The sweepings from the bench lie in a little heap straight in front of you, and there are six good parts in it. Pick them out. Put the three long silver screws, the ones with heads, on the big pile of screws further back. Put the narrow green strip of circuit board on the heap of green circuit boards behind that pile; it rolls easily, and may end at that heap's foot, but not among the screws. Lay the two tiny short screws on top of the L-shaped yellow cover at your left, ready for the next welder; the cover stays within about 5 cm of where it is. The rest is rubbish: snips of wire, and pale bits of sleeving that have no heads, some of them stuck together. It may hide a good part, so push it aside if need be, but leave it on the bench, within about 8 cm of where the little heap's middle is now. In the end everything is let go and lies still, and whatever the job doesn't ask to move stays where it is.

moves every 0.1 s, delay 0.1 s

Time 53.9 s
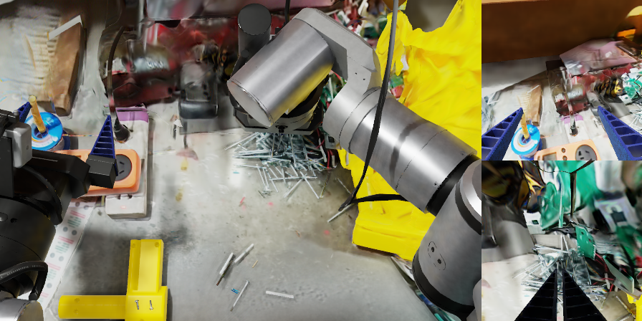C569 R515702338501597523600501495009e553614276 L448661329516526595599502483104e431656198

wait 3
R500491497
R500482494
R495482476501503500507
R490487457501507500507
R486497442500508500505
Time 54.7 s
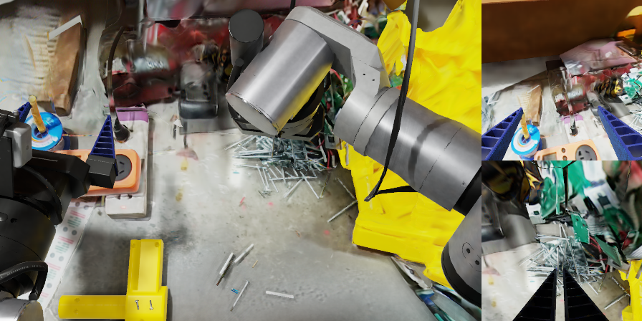C569 R514696331502597524599501488013e559613276 L448661329516526595599502483104e431656198

R486502438501509500500
R486504435501509499495
R486503434500510499495e499523490
R485503435500510500500e494524489
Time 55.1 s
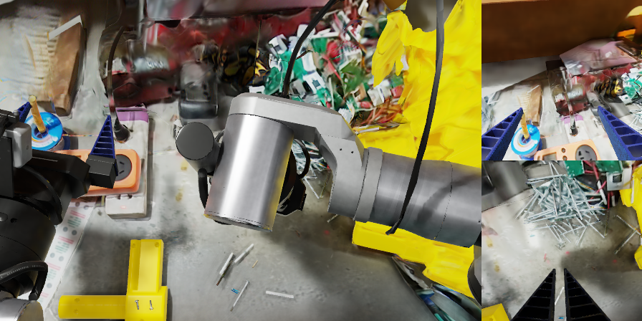C569 R508696306508597524596500471013e564618274 L448661329516526595599502483104e431656198

R485504435500511501500
R488509442500509500500
R489514447500508500500
R493514463500506500500e487504497
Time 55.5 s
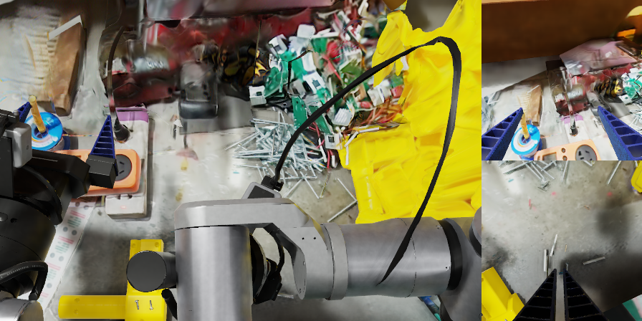C569 R501699279512596523588501452012e559627270 L448661329516526595599502483104e431656198

R495512475499503500500e490495503
R499506492
R500503497
hold
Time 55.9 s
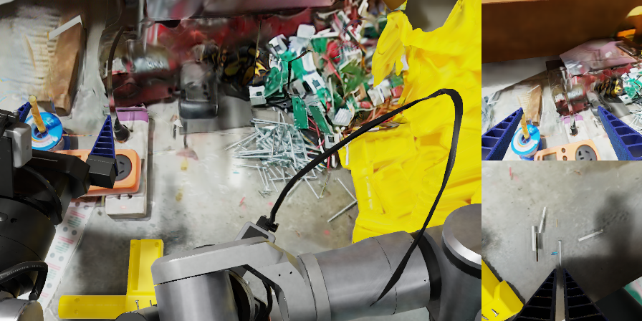C569 R499702273512597522587501450012e556627269 L448661329516526595599502483104e431656198

hold
R502506501
R502511502
R503513502e499493504
R503512502e498491506
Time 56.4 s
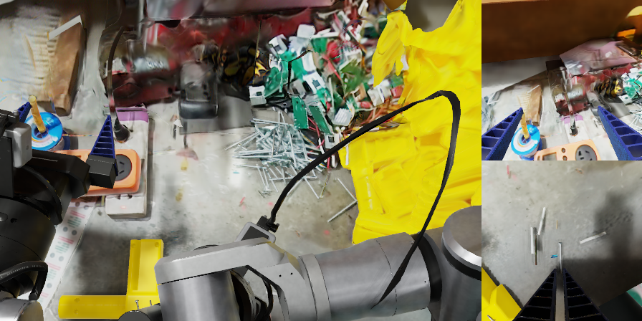C569 R499705273512597522587501450012e556628269 L448661329516526595599502483104e431656198

R503508504
R502506501
R501503500500500500488
R500501500500500500488e498496502
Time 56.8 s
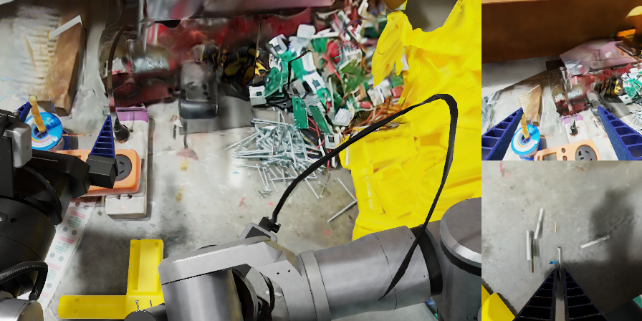C569 R500708274512597522587500450007e556626270 L448661329516526595599502483104e431656198

Re498496502
hold
hold
R501494500
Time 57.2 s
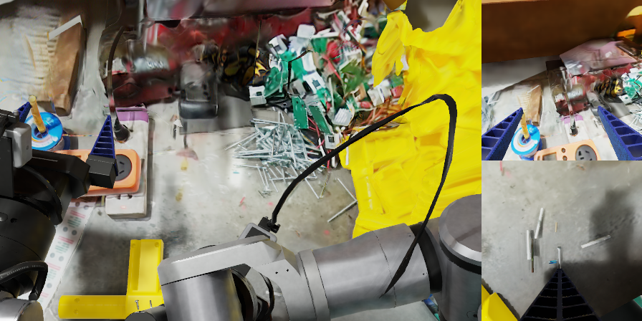C569 R500708274512597522587501450002e556624271 L448661329516526595599502483104e431656198

R501487500
R498483500
R498484500e496483509
R499491500e497486507
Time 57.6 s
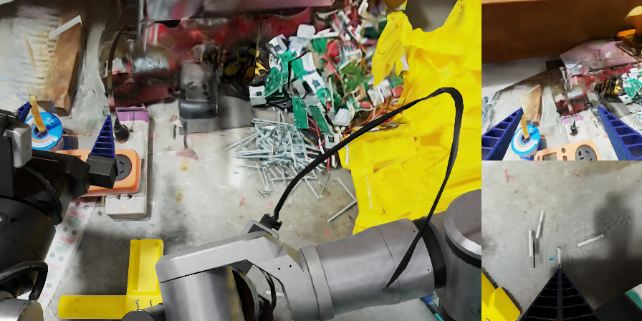C569 R500702274512597522586500449002e556623272 L448661329516526595599502483104e431656198

R500497502
hold
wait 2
R501495507500498500499
R504491514500497500499
